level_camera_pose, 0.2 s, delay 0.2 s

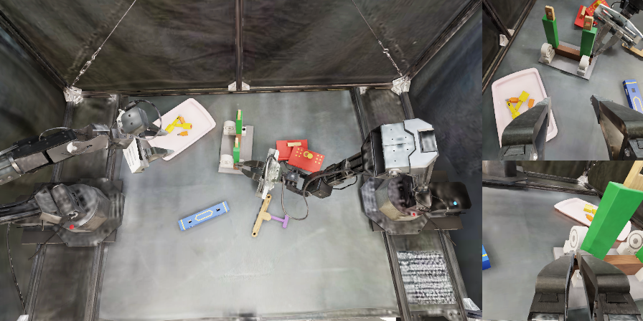R 3 809 289, -92 17 34, 30 -24 92, 0. L -188 670 303, 72 64 28, 36 1 -93, 49. Camera 869, 1 94 35, 100 -1 0
R501702322408517534530476592000 L453667326572564528536501407049

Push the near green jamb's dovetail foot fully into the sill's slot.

R500702319408517535530476592000 L456669323569568522534497406050
